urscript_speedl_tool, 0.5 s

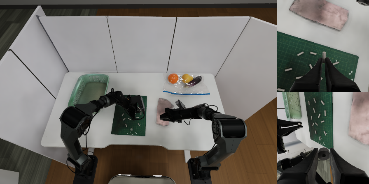R 128 874 384, -79 60 11, 59 80 -10, 21. L -20 882 432, 50 86 6, 20 -5 -98, 5. Camera 993, -2 84 54, 100 2 0

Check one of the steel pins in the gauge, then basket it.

speedl(in_tool([0.000, 0.000, 0.000, 0.00, 0.00, 0.00]), a=5) # right
rq_move(255) # right
speedl(in_tool([-0.098, -0.078, -0.076, 0.16, -0.21, -0.48]), a=5) # left
rq_move(255) # left
